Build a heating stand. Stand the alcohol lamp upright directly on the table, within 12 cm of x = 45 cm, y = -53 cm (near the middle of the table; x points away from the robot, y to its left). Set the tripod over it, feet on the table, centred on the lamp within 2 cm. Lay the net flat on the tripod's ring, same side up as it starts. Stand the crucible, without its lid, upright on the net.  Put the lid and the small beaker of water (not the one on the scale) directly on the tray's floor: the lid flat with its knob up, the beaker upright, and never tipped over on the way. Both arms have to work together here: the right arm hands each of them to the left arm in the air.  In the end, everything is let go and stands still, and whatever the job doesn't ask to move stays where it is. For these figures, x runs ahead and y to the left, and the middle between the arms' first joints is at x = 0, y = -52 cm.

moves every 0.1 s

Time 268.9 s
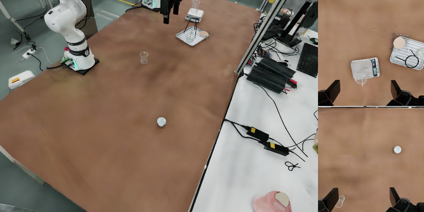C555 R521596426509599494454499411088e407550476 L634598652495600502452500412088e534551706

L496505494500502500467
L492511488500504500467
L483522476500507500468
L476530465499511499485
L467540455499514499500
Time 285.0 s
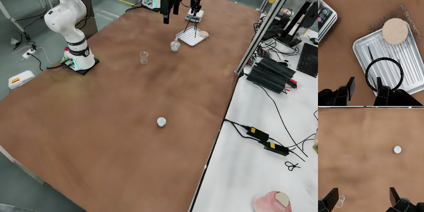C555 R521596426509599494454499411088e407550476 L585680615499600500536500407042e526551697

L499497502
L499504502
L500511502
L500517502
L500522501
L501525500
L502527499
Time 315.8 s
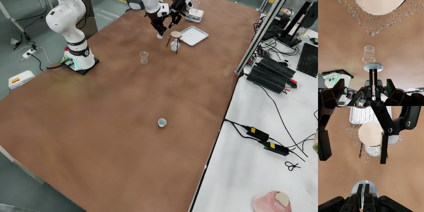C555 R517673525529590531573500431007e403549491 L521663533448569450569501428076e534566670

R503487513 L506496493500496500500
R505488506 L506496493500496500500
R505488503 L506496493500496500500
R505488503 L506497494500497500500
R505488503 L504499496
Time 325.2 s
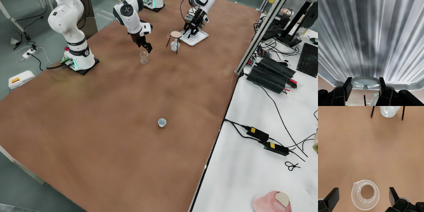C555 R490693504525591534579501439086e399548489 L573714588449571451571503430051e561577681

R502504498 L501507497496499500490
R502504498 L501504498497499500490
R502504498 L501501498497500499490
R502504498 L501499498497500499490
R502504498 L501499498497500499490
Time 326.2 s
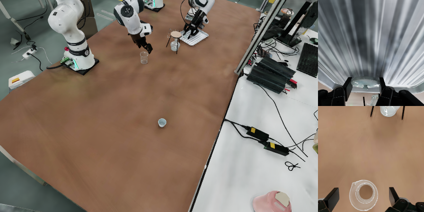C555 R491694504525591534579501439086e401548489 L573716587449570451571502430051e562578681

L500499499497500500490
L500499499497500500490
hold
hold
L499499498
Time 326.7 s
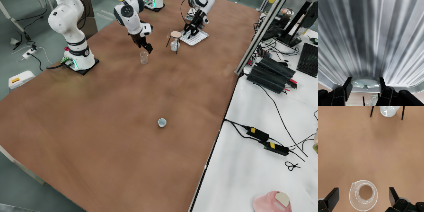C555 R491694504526591534579500439086e401548489 L574716587449570450572501430051e562578681

hold
hold
hold
hold
hold
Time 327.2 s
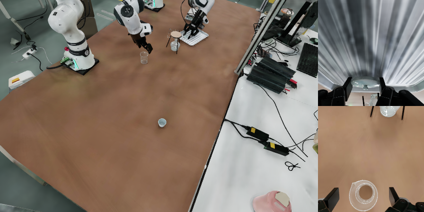C555 R491694504526591534579500439086e401548489 L574716587450569449572500430051e562578681

R499505500500504500500
R498512500500508500500
R497519500499509500500
R496525500499509501500
R497526501499506502500
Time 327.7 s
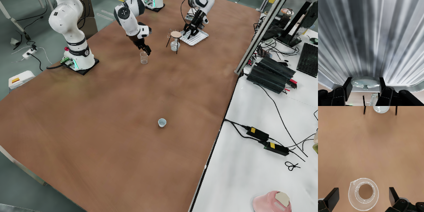C555 R490698503530590531573499431086e405549489 L573716587449569449571501430051e562578681

R500526502500503502500
R502522503
R503518503
R503511502
R503506502
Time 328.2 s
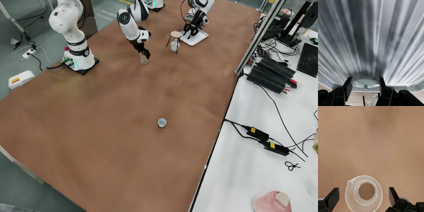C555 R490705504529591531572501430086e413551489 L573716587449569449571501430051e562579681

R503501501500500499460 L500499501500500500517
R502499501500500499460 L500499501500500500517
R502499501500500499460 L500499501500500500517
R501499501500500500460 L500499501500500500511
R501499501500500500460
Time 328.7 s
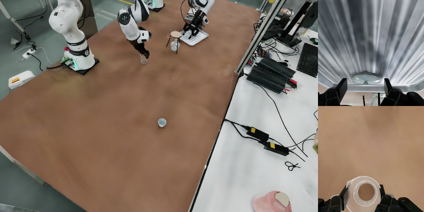C555 R490705504530590531572500430054e414552489 L573716587449569449571501430068e562579681

R501500501500500500460
R501500501500500500460
R501500501500500500460
hold
hold
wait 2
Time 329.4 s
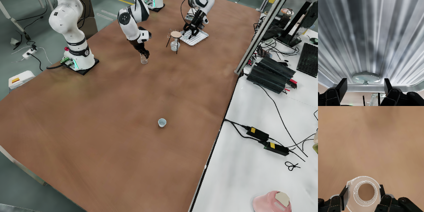C555 R490705504530591530572500430054e414552489 L573716587449569449571501430068e562579681

R500494500 L504492505
R498489499 L508484509
R498479499 L513472514
R498469499 L516462518
R498451501 L513451519
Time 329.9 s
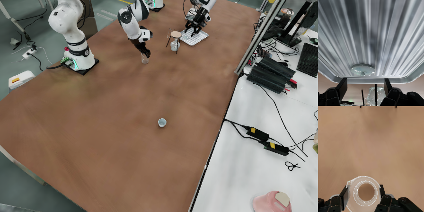C555 R492703504529591530572500430054e411551489 L578709588449568447572499430068e560575683

R495438503 L508444520
R499430511 L501431518504500499500
R503428517 L497421516505500499500
R514433527 L490414510505500499500
R524441535 L486413506505500499500
